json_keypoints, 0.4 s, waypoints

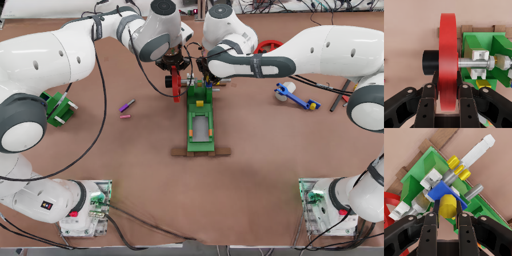R 471 -19 175, -6 7 -100, -70 -72 -1, 22. L 492 119 211, 5 0 -100, 0 -100 0, 23. Camera -47 30 1042, 33 2 -94, -1 -100 -3
{"right": {"points": [478.2, -27.9, 294.6, 485.6, -3.7, 175.4, 456.0, -34.1, 174.9]}, "left": {"points": [485.9, 118.6, 331.1, 492.5, 97.3, 211.2, 492.5, 140.7, 211.3]}}

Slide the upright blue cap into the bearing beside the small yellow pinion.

{"right": {"points": [489.6, -27.2, 293.7, 488.2, -11.7, 174.3, 474.3, -26.1, 174.3]}, "left": {"points": [485.9, 118.5, 331.1, 492.8, 109.0, 211.2, 492.7, 129.2, 211.3]}}
